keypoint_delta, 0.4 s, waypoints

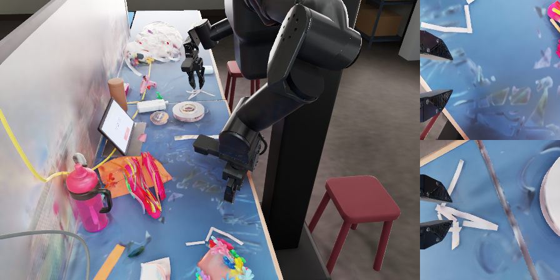R -63 775 1571, 11 98 14, -97 7 25, 28. L 75 723 721, -1 97 24, 44 -21 87, 47. Camera 815, 0 58 81, 100 0 0

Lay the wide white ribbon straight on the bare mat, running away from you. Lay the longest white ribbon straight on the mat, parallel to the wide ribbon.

R502519493502501487503498514 L510530431520520439490493444
